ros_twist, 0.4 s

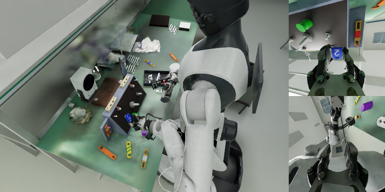R 187 33 198, 1 99 -10, -24 -9 -97, 46. L 313 231 154, 92 -6 -39, 10 99 7, 34. Camera 48 628 995, 26 -56 -79, -91 -41 0

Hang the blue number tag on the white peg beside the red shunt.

right_twist: {linear: {x: 0.000, y: 0.000, z: 0.000}, angular: {x: 0.00, y: 0.00, z: 0.00}}
right_gripper: {position: 0.046}
left_twist: {linear: {x: 0.048, y: 0.023, z: -0.001}, angular: {x: -0.11, y: 0.19, z: 0.21}}
left_gripper: {position: 0.000}
